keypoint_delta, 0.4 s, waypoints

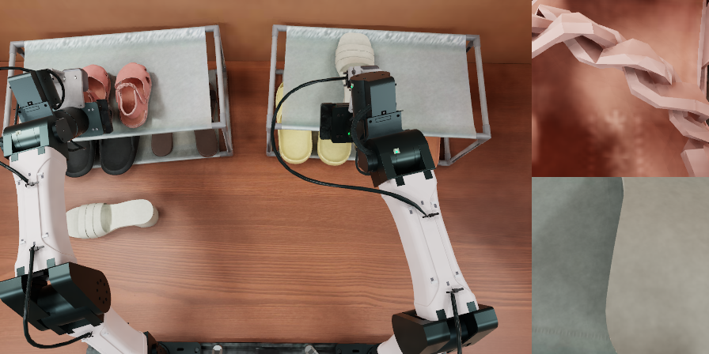R 165 691 331, -1 77 64, 100 -1 3, 89. L -374 759 362, -5 82 57, 100 0 9, 73. Camera 969, 0 96 28, 100 0 0

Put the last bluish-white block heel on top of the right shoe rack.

R464505470465499472467500522 L501466489495500500504500500
